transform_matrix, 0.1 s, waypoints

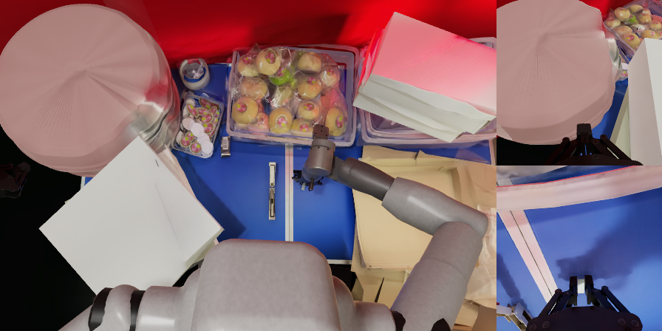R 325 -123 12, -7 1 -100, -13 -99 0, 10. L 257 532 339, 70 -40 -59, -48 -88 3, 0. Camera 123 34 1162, 21 1 -98, 7 -100 0
right matrix: 0.989 -0.128 -0.068 0.325 -0.128 -0.992 0.009 -0.123 -0.069 -0.001 -0.998 0.012; gripper: 0.010
left matrix: 0.530 -0.480 0.699 0.257 -0.262 -0.877 -0.404 0.532 0.807 0.031 -0.590 0.339; gripper: 0.000

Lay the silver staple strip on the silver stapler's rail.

right matrix: 0.987 -0.137 -0.078 0.326 -0.137 -0.991 0.011 -0.122 -0.078 0.000 -0.997 0.012; gripper: 0.003
